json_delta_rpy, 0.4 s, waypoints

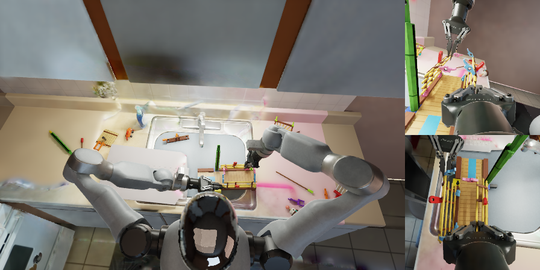R 396 -179 137, -3 26 -97, 99 11 0, 5. L 295 -73 118, 4 -97 -24, -96 -11 26, 5. Camera -95 11 1228, 52 3 -85, 6 -100 1

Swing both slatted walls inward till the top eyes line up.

{"right": {"position": {"x": -2.3, "y": 1.3, "z": -0.4}, "rotation": {"roll": 0.0, "pitch": -0.1, "yaw": 0.0}, "grip": 0.00}, "left": {"position": {"x": 7.6, "y": 1.0, "z": 0.7}, "rotation": {"roll": 0.1, "pitch": 0.3, "yaw": 0.2}, "grip": 0.00}}
